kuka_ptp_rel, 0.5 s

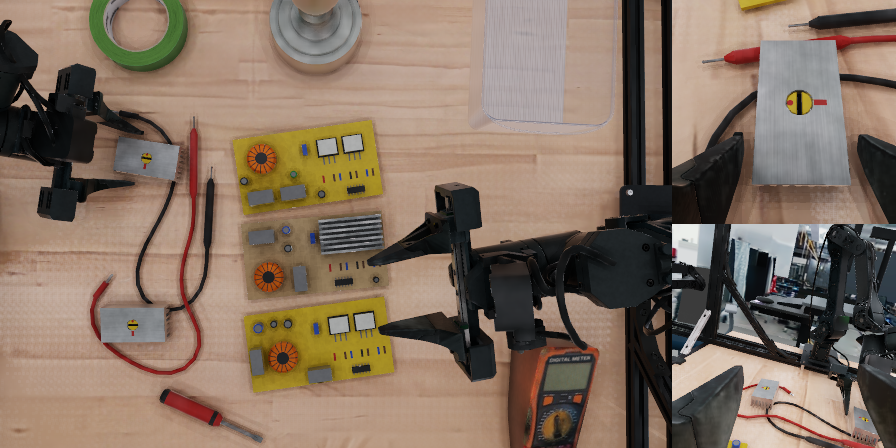R joints 7 83 19 67 -4 -13, -55 -75 214, -18 98 4, 97 17 20, 62. L joints 47 79 12 7 36 44, 101 232 18, -8 -71 -70, -99 15 -3, 62. Camera -4 -11 704, 3 -4 -100, 1 -100 4

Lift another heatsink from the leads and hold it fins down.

R: GRIP(62.8)
L: PTP_REL {A1 -0.36, A2 2.13, A3 -0.11, A4 2.08, A5 -0.41, A6 -0.08}
L: GRIP(20.7)
